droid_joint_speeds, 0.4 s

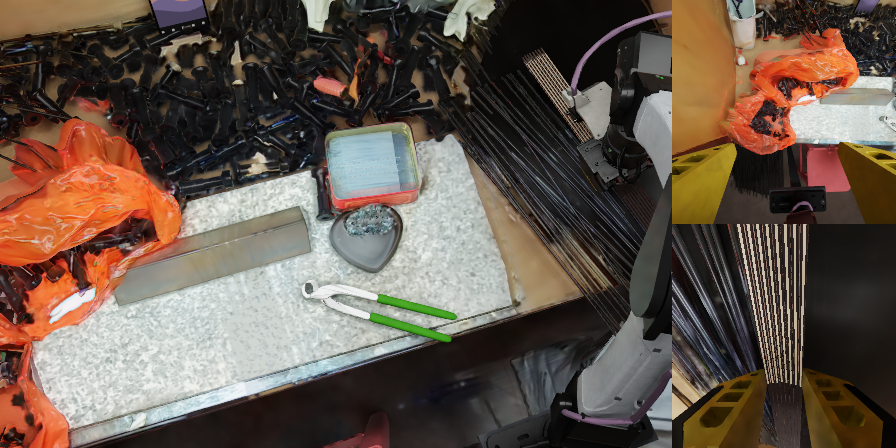R joints -29 109 71 -46 10 -38, 302 -497 42, 1 -20 -98, 14 -97 20, 31. L joints 12 77 99 -84 7 11, 276 336 324, 48 -2 -88, -2 -100 1, 94. Camera 51 -7 1048, 29 -10 -95, -34 -94 0

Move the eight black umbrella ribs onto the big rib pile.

[0.00, 0.00, 0.00, 0.00, -0.01, -0.01, 0.74, 0.00, 0.00, 0.00, 0.00, 0.00, 0.00, 0.00]
